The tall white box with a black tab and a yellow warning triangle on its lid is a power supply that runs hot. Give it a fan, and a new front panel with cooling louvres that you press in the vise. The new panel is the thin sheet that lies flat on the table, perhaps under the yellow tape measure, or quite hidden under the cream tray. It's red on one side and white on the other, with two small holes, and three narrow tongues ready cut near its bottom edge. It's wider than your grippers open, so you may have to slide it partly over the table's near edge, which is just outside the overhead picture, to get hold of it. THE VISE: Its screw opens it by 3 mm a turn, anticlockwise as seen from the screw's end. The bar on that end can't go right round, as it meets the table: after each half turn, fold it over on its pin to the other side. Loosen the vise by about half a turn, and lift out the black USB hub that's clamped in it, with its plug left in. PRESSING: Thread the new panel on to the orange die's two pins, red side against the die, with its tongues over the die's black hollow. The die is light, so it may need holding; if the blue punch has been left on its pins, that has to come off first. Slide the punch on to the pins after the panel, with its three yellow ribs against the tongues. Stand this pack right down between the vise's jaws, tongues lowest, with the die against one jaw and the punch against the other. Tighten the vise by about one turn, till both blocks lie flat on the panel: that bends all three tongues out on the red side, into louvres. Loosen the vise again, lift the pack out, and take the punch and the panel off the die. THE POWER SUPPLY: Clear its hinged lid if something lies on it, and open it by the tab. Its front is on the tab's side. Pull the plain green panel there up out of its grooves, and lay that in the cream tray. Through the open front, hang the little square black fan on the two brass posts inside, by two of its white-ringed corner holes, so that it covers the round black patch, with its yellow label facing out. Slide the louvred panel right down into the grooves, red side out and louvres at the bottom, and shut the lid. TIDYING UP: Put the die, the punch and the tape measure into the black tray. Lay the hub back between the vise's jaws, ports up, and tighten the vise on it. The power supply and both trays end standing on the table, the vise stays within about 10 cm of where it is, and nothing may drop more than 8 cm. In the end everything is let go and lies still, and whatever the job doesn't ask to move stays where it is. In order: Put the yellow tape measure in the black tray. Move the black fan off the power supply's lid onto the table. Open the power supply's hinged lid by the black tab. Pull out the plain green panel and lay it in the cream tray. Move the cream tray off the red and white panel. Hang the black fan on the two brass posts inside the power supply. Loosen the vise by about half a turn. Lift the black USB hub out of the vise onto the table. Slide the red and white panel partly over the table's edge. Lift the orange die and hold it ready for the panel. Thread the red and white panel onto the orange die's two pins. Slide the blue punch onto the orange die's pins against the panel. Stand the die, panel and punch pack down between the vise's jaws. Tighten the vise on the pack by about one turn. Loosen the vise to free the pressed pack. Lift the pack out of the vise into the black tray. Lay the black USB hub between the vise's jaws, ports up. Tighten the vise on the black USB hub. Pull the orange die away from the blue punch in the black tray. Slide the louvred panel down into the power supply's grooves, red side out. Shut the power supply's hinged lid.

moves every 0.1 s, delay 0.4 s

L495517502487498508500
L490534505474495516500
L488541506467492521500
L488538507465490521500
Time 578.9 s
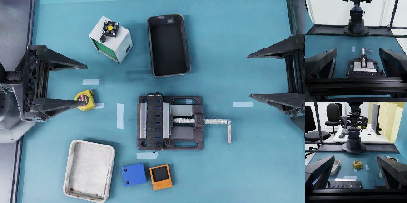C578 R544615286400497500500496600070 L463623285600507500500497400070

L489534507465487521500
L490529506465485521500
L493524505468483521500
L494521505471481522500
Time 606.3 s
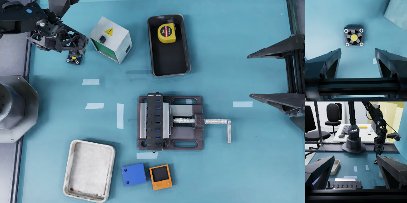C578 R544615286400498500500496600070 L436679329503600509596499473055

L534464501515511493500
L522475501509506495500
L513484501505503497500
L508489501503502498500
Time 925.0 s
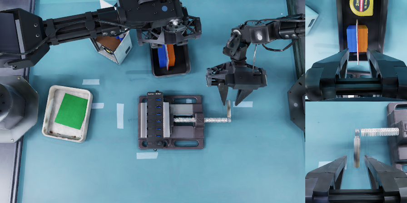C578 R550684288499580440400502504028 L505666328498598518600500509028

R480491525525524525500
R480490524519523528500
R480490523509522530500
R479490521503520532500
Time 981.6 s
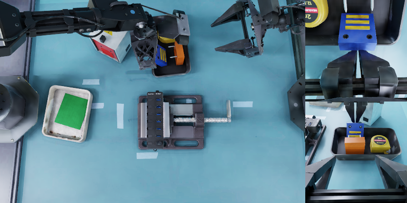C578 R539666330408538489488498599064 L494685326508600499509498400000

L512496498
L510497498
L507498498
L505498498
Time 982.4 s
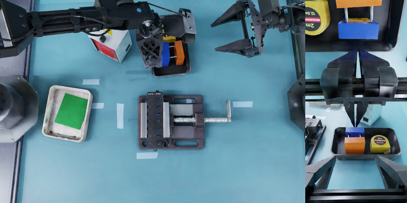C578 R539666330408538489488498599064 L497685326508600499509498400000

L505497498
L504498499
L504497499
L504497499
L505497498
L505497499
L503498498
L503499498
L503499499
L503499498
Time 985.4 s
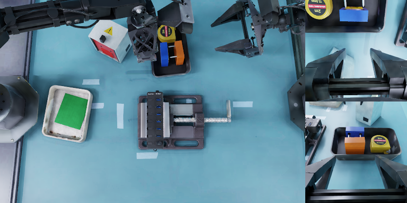C578 R539666330408538490488498599064 L493666323508600499509498400045

L470487478
L480492484
L483494486
L484496488
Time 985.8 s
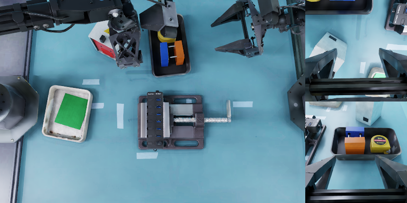C578 R539666330408538490488498599064 L484658316509600499509498400069

L484495488
L487496489
L489497491
L491498492
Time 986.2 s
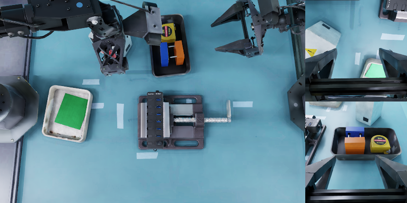C578 R539666330408538490488498599064 L477655311510600499509498400069

L491498493
L491499493
L491498493
L493499494
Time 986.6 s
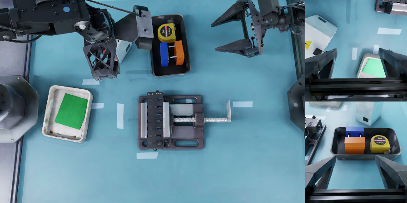C578 R539666330408538490488498599064 L473653308510599499509498400069

L495500496
L497502497
L498502497
L499502497
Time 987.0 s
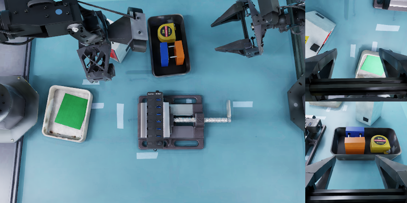C578 R539666330408538490488498599064 L470652307510599499509498400069

L499502498
L499501498
L499502498
L499502498
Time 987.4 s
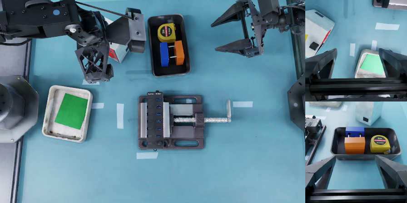C578 R539666330408538490488498599064 L470652306510599499509498400069

L499502498
L499502498
L499501498
L499502498
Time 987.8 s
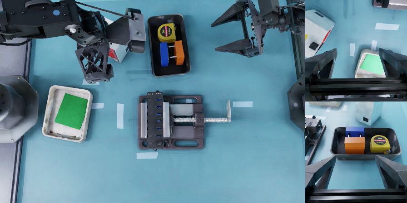C578 R539666330408538490488498599064 L470652306510599499509498400069

L499501499
L499501499
hold
hold
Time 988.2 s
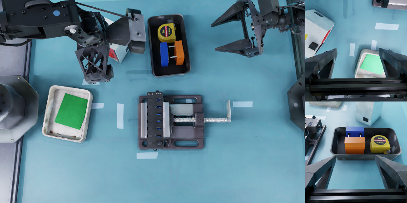C578 R539666330408538490488498599064 L470652306510599499509498400069

hold
hold
hold
hold
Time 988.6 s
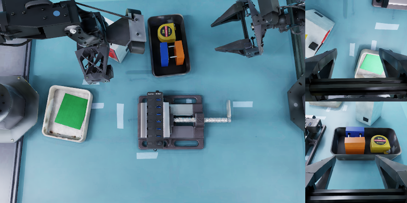C578 R539666330408538490488498599064 L470652306510599499509498400069

done
